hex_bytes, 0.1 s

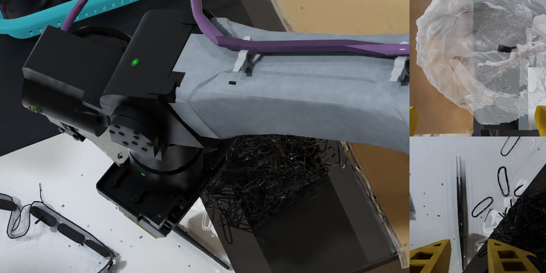R -30 839 300, -1 100 2, 60 -1 80, 26. L -452 580 177, -19 87 46, 92 0 39, 93. Camera 889, 0 92 39, 100 0 0

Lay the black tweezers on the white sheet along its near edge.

800800800800800800B92800800800800800800000
